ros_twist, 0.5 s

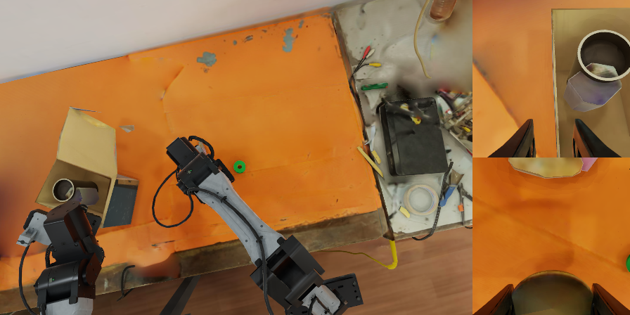R 365 -22 48, -4 -2 -100, 41 -91 0, 53. L 345 316 160, 40 50 -77, 82 -58 4, 29. Camera 307 -84 890, 13 -1 -99, -23 -97 -2

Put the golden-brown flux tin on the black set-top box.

right_twist: {linear: {x: 0.002, y: 0.001, z: 0.002}, angular: {x: 0.00, y: -0.01, z: -0.01}}
right_gripper: {position: 0.012}
left_twist: {linear: {x: 0.001, y: 0.000, z: 0.000}, angular: {x: 0.01, y: 0.00, z: 0.00}}
left_gripper: {position: 0.029}
